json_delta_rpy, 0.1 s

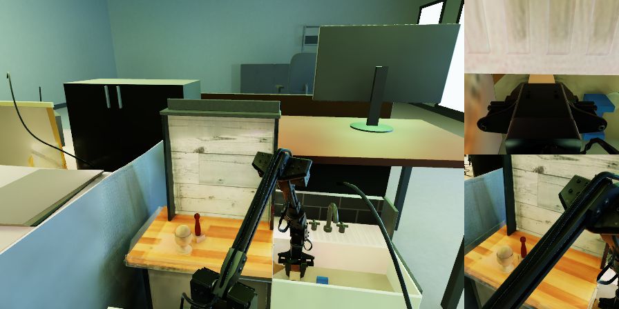R 357 -124 22, -2 -1 -100, 7 -100 1, 29. Camera -296 -75 605, 92 19 -34, 20 -98 0

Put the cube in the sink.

{"arm": {"position": {"x": -0.1, "y": 0.5, "z": 0.1}, "grip": 0.00}}
